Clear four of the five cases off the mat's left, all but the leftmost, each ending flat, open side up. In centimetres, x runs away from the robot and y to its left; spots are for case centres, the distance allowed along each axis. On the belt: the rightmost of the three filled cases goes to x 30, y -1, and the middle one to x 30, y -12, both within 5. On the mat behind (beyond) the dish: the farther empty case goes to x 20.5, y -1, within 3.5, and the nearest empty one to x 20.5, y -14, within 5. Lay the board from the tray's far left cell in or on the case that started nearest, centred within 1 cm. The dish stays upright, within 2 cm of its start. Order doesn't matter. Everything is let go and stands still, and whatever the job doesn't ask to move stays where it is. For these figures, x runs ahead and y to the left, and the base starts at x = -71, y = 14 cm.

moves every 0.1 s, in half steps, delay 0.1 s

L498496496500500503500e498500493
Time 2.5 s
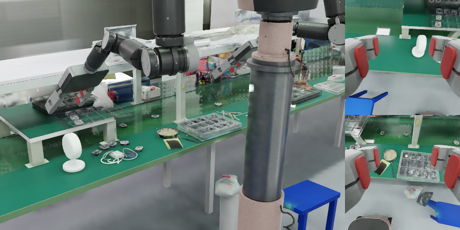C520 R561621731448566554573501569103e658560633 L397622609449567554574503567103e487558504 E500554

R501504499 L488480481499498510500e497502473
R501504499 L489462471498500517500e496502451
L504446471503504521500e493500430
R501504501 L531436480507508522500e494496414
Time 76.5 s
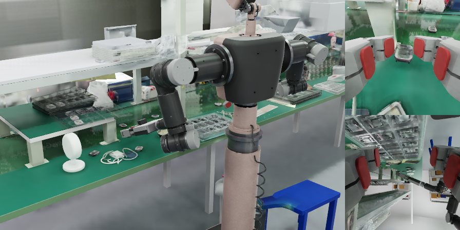C520 R581686780426559467541501409105e665645758 L446700738440540569575500566032e495660610 E500554

L580490598498532499500
L562496606498530499500
L551498615500528500500
L536500622500526500500e474478577
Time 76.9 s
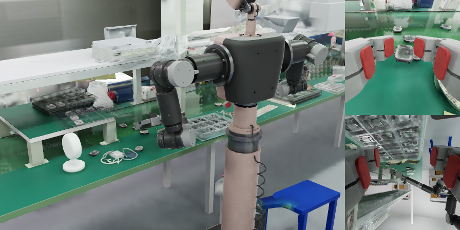C520 R581686780426559467541501409105e665645758 L461700761458542580589501546032e491658620 E500554

L528504623498526499500e471468585
L522502621500524500500
L520500617500522500500
L514520594499518502500
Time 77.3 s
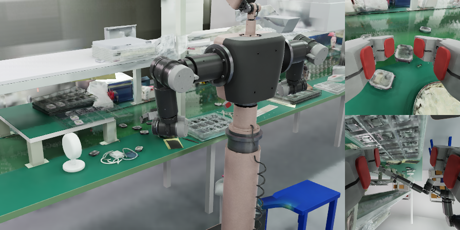C520 R581686780426559467541501409105e665645758 L467702787474543586596500529033e485650638 E500554

L504528570502512501500
L500536537499506502500
L494546515e485402590
L496526509e495440558
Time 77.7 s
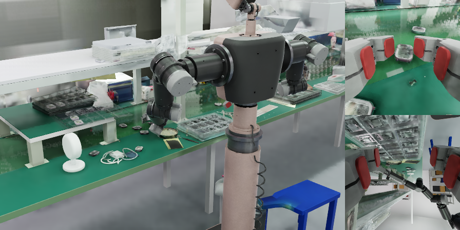C520 R581686780426559468541501409105e665645758 L470710796479544587597497525033e480637653 E500554

L492512504500504507500e506464536
L496504502500502503532
L500504500500500500531
L500500503500500500508
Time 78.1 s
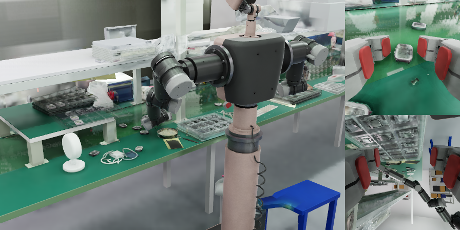C520 R581687780426559467541500409105e665645758 L468711797479543588597500523063e480629660 E500554

hold
hold
L500500500502500501506
hold
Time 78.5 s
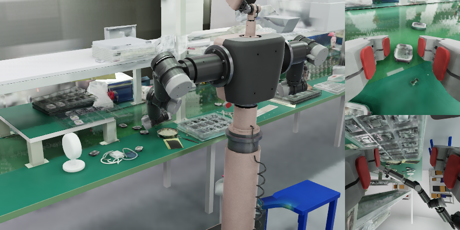C520 R581687780426559467541501409105e665645758 L468710797479542588597500523062e481628661 E500554

hold
hold
Le496506495
Le495508494
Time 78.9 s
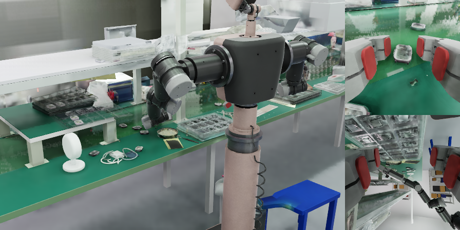C520 R581687780426559467541501409105e665645758 L469710797479542588597500523063e481628661 E500554

Le495508494
Le495508494
Le495508494
L500502500500500500505e495508494
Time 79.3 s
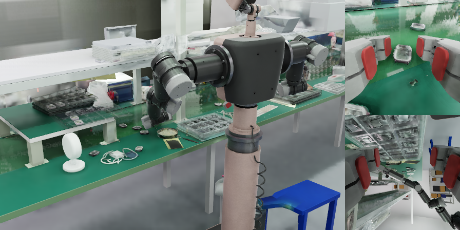C520 R581687780426559467541500409105e665645758 L469710797479542588597500523061e481628661 E500554

Le495508494
hold
hold
hold
